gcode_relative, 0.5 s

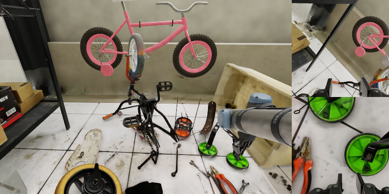R 328 -562 115, 0 0 -100, 28 -96 0, 25. L 444 283 736, 84 4 -55, 38 -76 52, 48. Camera -127 -11 705, 88 -15 -45, -17 -99 0

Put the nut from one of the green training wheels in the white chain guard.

T1 G91 G1 X-1.5 Y-11.0 Z-11.9 A0.0 B0.0 C0.5 S25.4
